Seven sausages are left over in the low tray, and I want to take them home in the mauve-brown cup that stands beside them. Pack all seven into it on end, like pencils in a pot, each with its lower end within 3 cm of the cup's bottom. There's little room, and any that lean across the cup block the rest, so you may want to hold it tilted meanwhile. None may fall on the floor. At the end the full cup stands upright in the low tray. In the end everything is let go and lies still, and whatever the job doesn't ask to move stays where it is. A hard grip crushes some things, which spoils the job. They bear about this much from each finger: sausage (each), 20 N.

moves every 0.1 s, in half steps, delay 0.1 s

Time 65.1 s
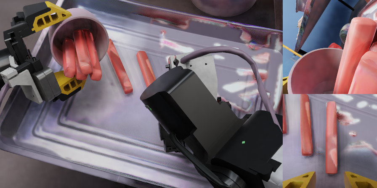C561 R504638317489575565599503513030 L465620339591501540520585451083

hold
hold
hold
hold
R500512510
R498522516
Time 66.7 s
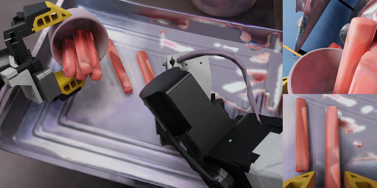C561 R503644323489572569599504512030 L465620339591501540520585451083

R504518501493500497500
R504518501493500497500
R504518501493500497495
R504514501496500499495
R500508502496500501494
R500504500498500500494
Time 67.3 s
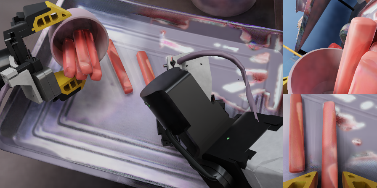C561 R504646323490573567599503512024 L465620339591501540520585451083

R498502500498500500494
R498500500500500500494
R500500500500500500494
hold
hold
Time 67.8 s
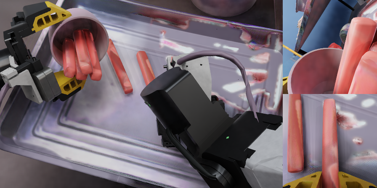C561 R503646323490574567599503512014 L465620339591501540520585451083

hold
R498480500
R498462500498500500500
R492438501495498505500
R482414505496498511500
R469392511495496519500
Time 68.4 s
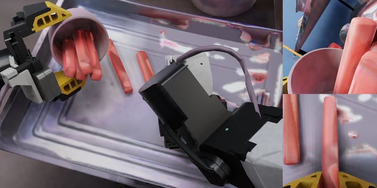C561 R505644321493580560599499513014 L465620339591501540520585451083

R459380512491496524500
R457382510488496526500
R455386509484496529500
R454394505482496527500
R452404505478496526500
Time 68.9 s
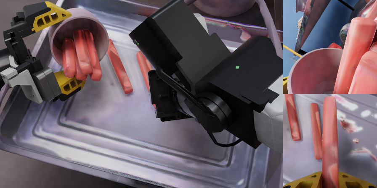C561 R500624321485586548598509515014 L465620339591501540520585451083

R452412501475494524500
R452412501475496524500
R451416497478494526500
R448420494478494526500
R450432487475494524500
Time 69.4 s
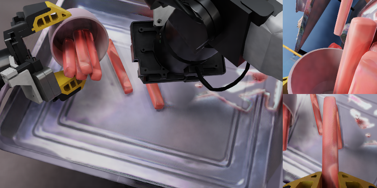C561 R493608320475593529597521515014 L465620339591501540520585451083

R447438484473494522500
R444450480475496522500
R447458482477496522500
R455466483483498519500
R458478488486498516500
